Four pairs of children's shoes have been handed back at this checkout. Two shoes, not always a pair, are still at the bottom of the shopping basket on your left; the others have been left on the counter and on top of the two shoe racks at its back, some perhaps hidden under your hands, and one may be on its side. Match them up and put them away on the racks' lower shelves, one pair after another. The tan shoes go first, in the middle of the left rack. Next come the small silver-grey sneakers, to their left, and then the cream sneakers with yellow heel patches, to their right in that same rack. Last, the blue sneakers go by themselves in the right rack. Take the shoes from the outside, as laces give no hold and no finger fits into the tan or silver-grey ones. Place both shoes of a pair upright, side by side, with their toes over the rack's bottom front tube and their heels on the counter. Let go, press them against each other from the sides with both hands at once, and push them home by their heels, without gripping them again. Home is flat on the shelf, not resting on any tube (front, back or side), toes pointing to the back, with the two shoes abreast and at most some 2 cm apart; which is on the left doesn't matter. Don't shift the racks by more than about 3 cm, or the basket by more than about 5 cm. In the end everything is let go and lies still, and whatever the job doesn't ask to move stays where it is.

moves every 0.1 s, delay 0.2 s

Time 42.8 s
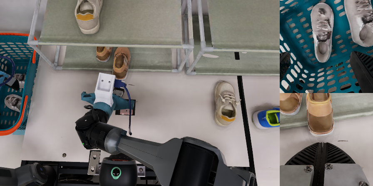C573 R480662308512569571599500483000 L377675299494600507546497589095

R503500495
R503500495
R502500496
R501501497
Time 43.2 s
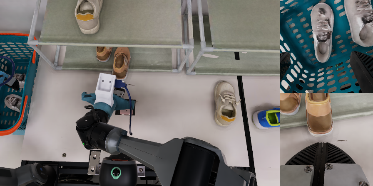C573 R481662308512569571599500483000 L377675299494600507546497589095

R501501498
R501500499
hold
hold
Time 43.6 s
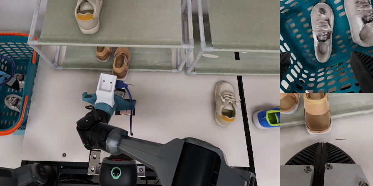C573 R481662307512570570598500483000 L377675299494600507546497589095

hold
R499501507498503501500
R497501514496505502500
R497501521497505503500
R502503524499503502500
R506505525503500498500
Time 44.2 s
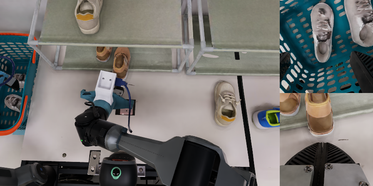C573 R480661309511572569598504480000 L377675299494600507546497589095

R505506526506497497500
R505505529509494493500
R507505532510493490500
R511505535512492487500
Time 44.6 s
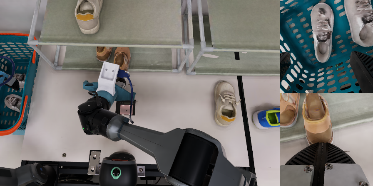C573 R482661316513570570598504479000 L377675299494600507546497589095

R512505535513492486500
R512507533513492484500
R511507530513493484500
R510506527513493482500
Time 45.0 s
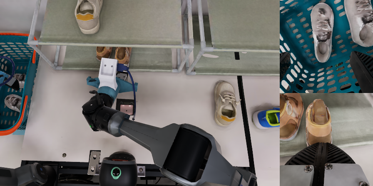C573 R484661325514558580599494488000 L377675299494600507546497589095

R510505525514494480500
R508502518510497485500
R506501512506499491500
R505501498501500496500
